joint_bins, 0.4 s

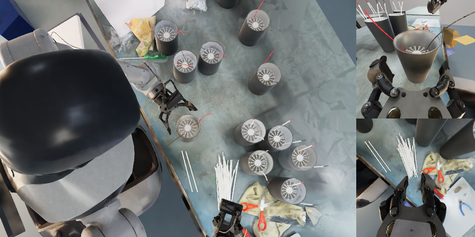R joints -114 -58 126 -119 -43 -56 63, 301 -375 154, 48 38 -79, 72 -69 11, 33. L joints 86 -68 -56 -85 94 -39 25, 301 -18 101, 28 -95 -12, -96 -28 -1, 120. Camera 205 -158 1266, 7 14 -99, 90 -44 0

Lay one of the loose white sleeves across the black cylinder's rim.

121 157 68 118 86 126 123 37 147 164 116 113 122 125 152 254
